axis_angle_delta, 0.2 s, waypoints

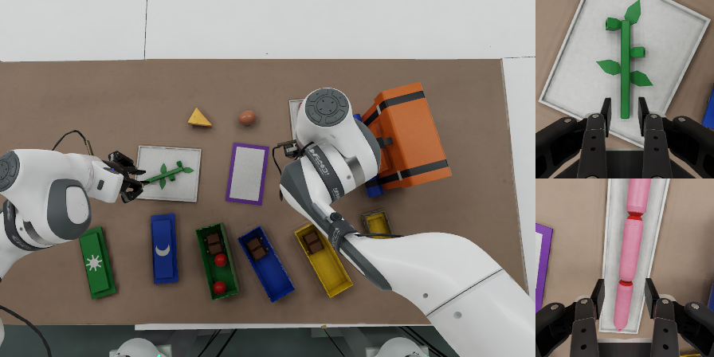R 621 -117 81, 2 -3 -100, 20 -98 4, 46. L 556 348 63, 9 -24 -97, -94 -35 1, 30. Camera 450 -11 870, 12 1 -99, -1 -100 -1

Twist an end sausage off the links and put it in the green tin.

right position: 1.9 0.2 -2.1; rotation: 0.52 0.19 -0.83 3.7; gripper: 4.7
left position: 0.0 0.0 0.0; rotation: 0.22 -0.58 0.78 0.5; gripper: 3.0
